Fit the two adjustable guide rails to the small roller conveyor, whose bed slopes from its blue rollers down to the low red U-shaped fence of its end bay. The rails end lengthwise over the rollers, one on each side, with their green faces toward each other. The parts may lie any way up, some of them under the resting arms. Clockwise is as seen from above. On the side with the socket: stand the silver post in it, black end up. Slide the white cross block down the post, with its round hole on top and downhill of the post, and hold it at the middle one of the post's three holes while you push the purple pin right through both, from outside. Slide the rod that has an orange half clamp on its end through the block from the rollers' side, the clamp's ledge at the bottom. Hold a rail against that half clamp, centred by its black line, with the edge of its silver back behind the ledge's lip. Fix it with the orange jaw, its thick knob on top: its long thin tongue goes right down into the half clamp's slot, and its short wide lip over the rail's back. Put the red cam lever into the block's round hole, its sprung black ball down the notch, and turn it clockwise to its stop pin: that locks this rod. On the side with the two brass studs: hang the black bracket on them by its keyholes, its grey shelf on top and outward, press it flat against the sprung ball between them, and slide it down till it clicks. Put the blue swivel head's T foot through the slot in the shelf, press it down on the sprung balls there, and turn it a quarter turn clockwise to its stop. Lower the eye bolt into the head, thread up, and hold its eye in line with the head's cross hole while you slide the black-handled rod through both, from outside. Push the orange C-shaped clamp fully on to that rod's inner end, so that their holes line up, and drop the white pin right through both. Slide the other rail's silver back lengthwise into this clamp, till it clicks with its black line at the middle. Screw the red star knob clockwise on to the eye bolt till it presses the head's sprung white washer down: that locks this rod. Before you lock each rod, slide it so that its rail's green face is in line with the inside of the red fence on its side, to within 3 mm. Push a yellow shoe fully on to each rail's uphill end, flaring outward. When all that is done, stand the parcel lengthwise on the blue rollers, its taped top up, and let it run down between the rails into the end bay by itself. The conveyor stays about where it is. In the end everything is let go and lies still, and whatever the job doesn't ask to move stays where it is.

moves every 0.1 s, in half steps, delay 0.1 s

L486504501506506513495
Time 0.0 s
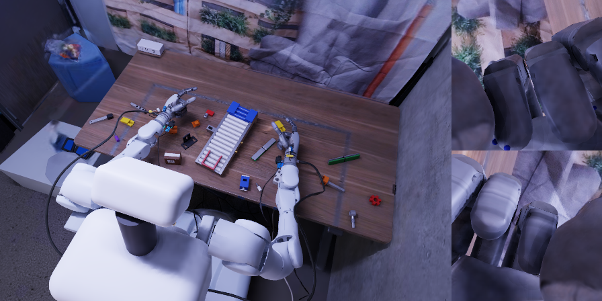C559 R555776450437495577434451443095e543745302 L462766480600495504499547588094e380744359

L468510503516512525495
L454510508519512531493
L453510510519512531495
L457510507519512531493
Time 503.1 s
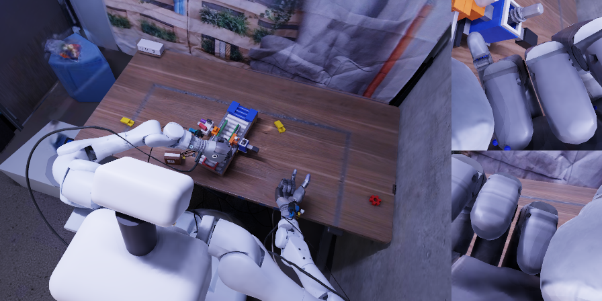C559 R574775388537453580545433441068e563712255 L497778423544535583588504452024e369726377

R572500474504514530500e459520451
R582502469504518530500
R580498472504518530500
R552498481502512517500e466524476
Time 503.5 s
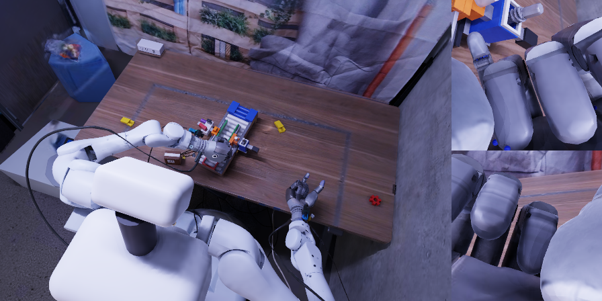C559 R586776383552461576552445435068e558714249 L497778423544535583588504452024e369726377

R551502483502512517500e449540473
R566504478505516528500
R555494485505512519500
R557496484505512519500e433560496
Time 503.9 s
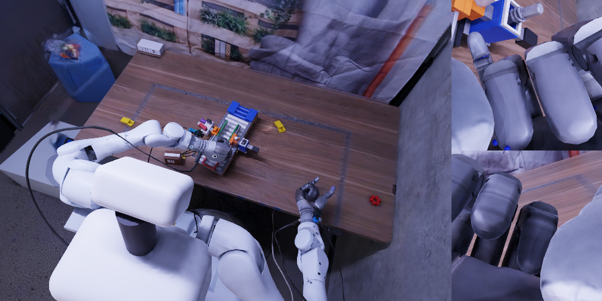C559 R597777379566471570555455430068e548722244 L497778423544535583588504452024e369726377

R564506481504514525500e412580512
R558500483505514519500
R559496485506514517500
R563508483504514525500e436566548
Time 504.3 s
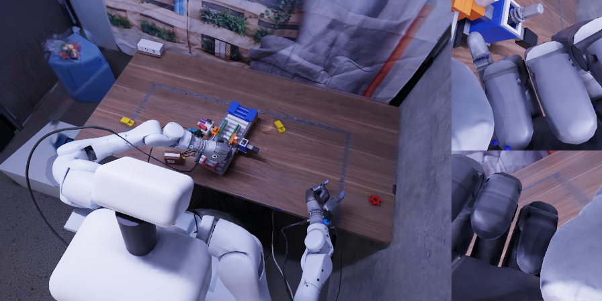C559 R606779376574479565556464425068e537732245 L497778423544535583588504452024e369726377

R556506483505514519500e443558548
R562502485508514518500
R566514480504514525500
R557512482502514520500e475538560
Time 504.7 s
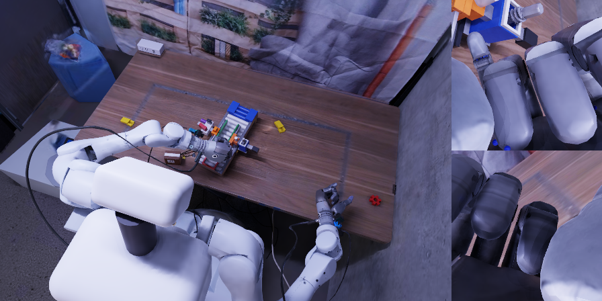C559 R616783372581492558555475420068e527742254 L497778423544535583588504452024e369726377

R557508484505514519500e485532563
R564520481504514525500
R558514483504514521500
R555514485505512519500e508516558
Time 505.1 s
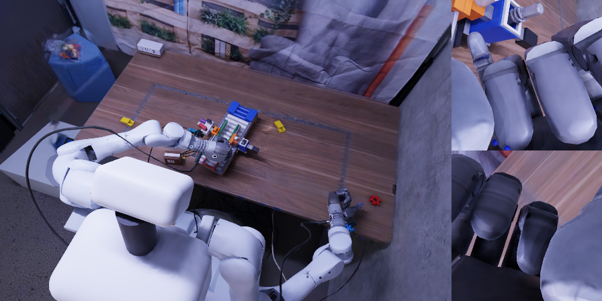C559 R627787369586505551551485415068e525748266 L497778423544535583588504452024e369726377

R550522485504512521500e511516562
R554520482504512521500
R535508490503508511500
R528508491501506510500e507506541
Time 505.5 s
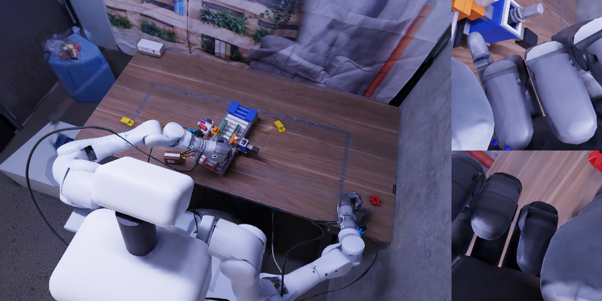C559 R636791366588515545546493412068e527750275 L497778423544535583588504452024e369726377

R525512493501506510500e504508546
R529506494504508509500
R522506494502506508500
R517508494501504507500
